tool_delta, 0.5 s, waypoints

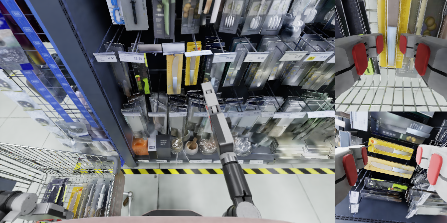R 156 468 464, -5 5 100, 25 97 -3, 106. L -549 985 96, 2 100 -2, 100 -2 3, 40. Base. Camera 1461, -2 77 64, 100 2 0

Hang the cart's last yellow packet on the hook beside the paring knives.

R500500500500500500500 L499499504497500500501 B500500499
